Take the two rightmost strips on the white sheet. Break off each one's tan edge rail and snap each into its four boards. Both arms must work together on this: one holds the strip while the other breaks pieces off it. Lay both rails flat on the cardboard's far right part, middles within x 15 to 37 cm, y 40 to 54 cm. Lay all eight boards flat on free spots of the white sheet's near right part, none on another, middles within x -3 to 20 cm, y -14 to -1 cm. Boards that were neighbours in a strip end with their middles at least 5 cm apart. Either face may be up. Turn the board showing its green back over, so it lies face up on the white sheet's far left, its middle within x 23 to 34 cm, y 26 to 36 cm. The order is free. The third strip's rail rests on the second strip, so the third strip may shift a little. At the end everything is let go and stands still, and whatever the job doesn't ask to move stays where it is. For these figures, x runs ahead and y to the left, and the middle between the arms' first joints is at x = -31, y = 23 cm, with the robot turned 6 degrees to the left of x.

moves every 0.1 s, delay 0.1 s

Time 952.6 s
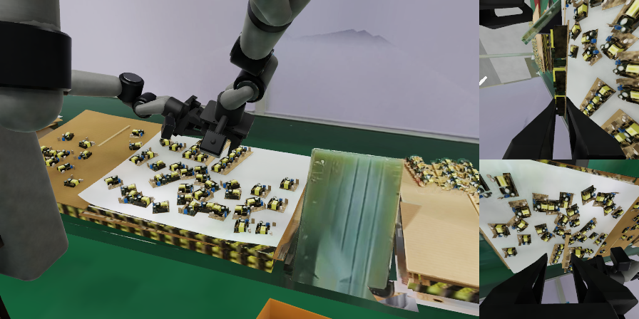C529 R491594437479592533407471521040e509496356 L487600468587543477458590511016e379548441

R488494518500501506500
R490496514500501505500
R493499507500500503500
R494503504500500503500
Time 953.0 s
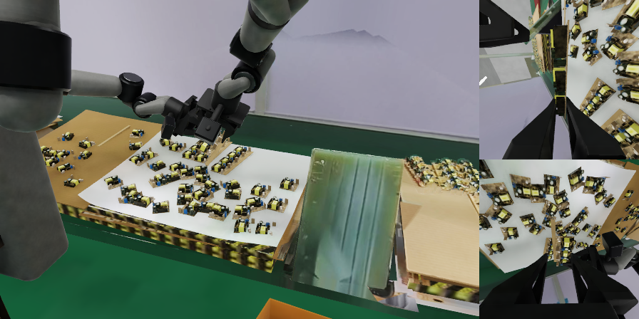C529 R487591444474590535409465522040e510497361 L487600468587543477458590511016e379548441

R494505504500501504500
R493505504500501504500
R493503505501500504500
R494501505501500503500
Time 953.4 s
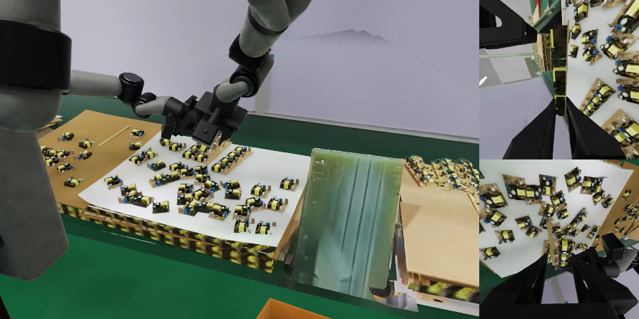C529 R485593445471589534410462522040e510499362 L487600468587543477458590511016e379548441

R496502504501501503500
R496502504500501503500
R496502504500501503500
R495501503
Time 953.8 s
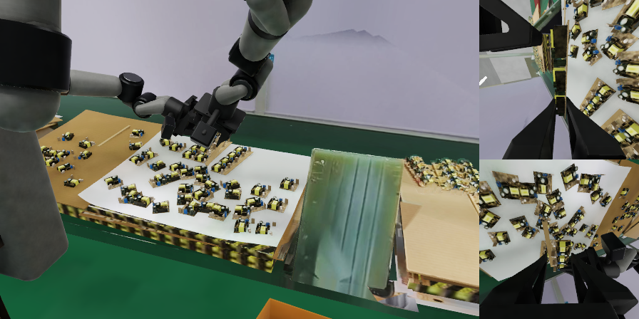C529 R484594447469588535411460523040e510500364 L487600468587543477458590511016e379548441

R496500502
R498499501
R498499501
hold
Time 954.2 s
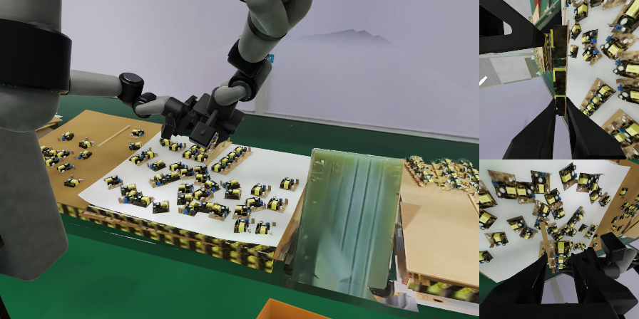C529 R483595447468588535412459523040e510501364 L487600468587543477458590511016e379548441

hold
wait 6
R499502504
R497505508
R495508508
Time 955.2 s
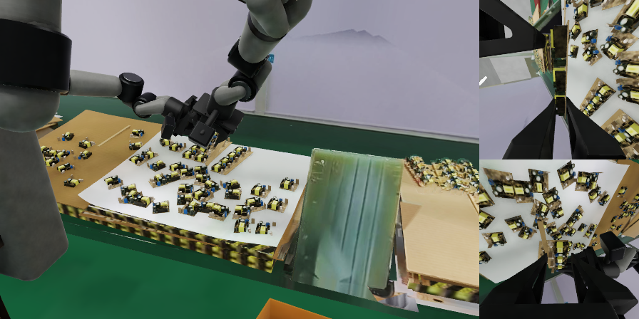C529 R483595448467588536412458523040e510501365 L487600468587543477458590511016e379548441

R496510505
R498509502
R499507501
R500504501
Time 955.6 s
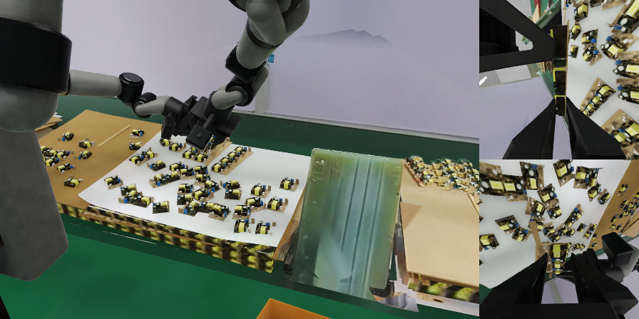C529 R480598450466587536413457523040e511504368 L487600468587543477458590511016e379548441

R501503501
R502502500500500499460
R502501500500500499460
R500500500500500500473
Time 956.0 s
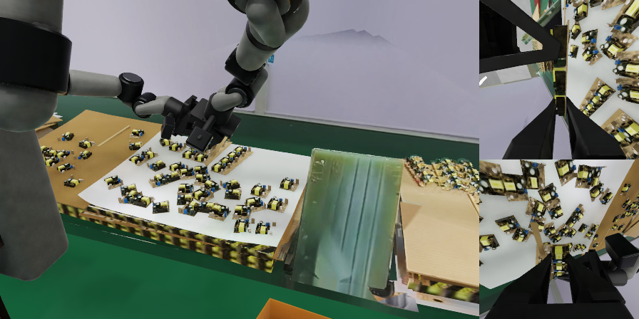C529 R481599451467588535413458523025e511504368 L487600469587543477458590511016e379548441

R500499500500500500477
R499499500501499500477
R499499500501499500477
R498498495
R498497490
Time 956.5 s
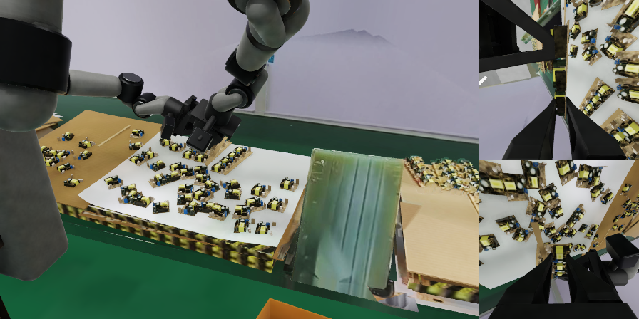C529 R481599451467587536413457523023e511504368 L487600469587543477458590511016e379548441

R495496487
R495497484 L499501502
R501486484 L500501502
R510474489
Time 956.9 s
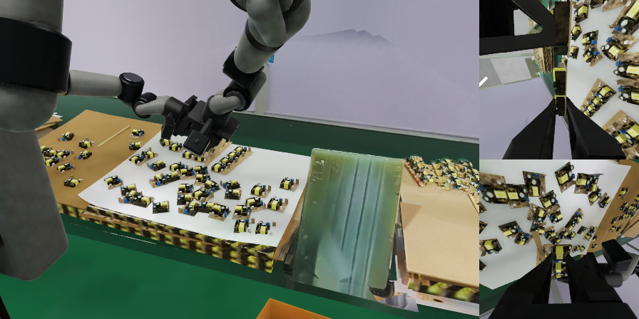C529 R480598446466587536413457523023e511503365 L487599468587543476459590511016e379548441

R523483487499501496490
R528500483498501493490
R524509481497501493490
R525512478497501493490
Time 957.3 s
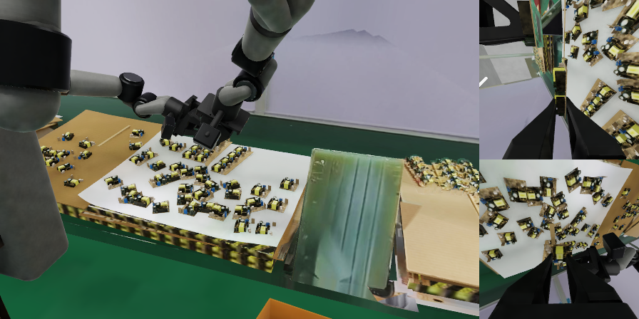C529 R488594442471589536411461524023e510498359 L487599468587543476459590511016e379548441

R528513478497501492490
R527512479497502493490
R528512480497502493490
R531513479497502492490
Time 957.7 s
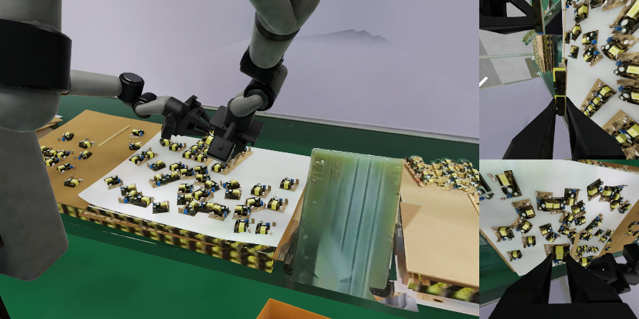C529 R497598435479592533408470526023e510498356 L487599468587543476459590511016e379548441

R529513479497502493490
R528515479497502493490
R529516480498502493490
R528517479497502493490
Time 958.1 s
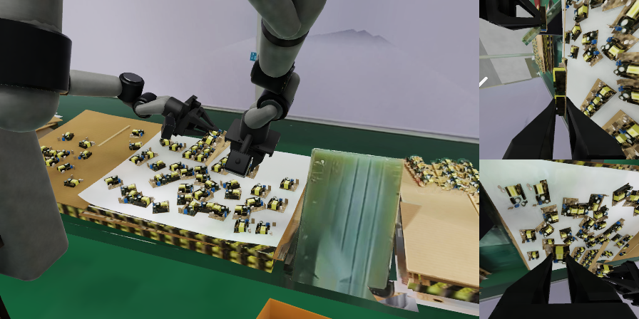C529 R507603429489594531407480529023e510498354 L487599468587543476459590511016e379548441

R525522481496502492490
R522526484497502491490
R514519488497501493490
R506520492497500495490
